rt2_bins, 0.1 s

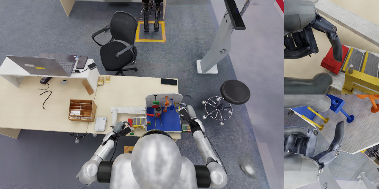R 433 -185 299, 33 78 -53, 94 -25 21, 27, tips 45 125 104, 42 159 117, 15 109 55, -1 115 59, -24 114 57. L 335 173 103, 15 -71 -68, -99 -9 -12, 24, tips 41 -121 89, 43 -143 127, 17 -105 64, 1 -110 63, -23 -110 63. Camera -19 39 1316, 47 3 -88, 4 -100 -1

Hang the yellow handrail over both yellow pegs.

0 109 158 143 131 126 145 172 128 128 128 128 128 128 128 128 128 128 128 128 128 128 128 128 128 128 128 128 128 175 128 128 128 128 128 128 128 128 128 128 128 128 128 128 128
